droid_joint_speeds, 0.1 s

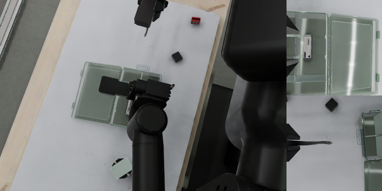R joints -11 -60 49 -121 22 47 62, 293 -266 116, 0 10 -99, 100 1 0, 12. L joints -26 28 -77 -103 103 10 79, 261 17 67, 20 2 -98, 9 -100 0, 45. Camera 176 216 1103, 7 -22 -97, -96 -29 0

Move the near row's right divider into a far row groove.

[0.00, 0.00, 0.00, 0.00, 0.00, 0.00, 0.00, 1.00, 0.17, -0.36, -0.26, 0.11, -0.63, -0.34, 0.13, 0.57]
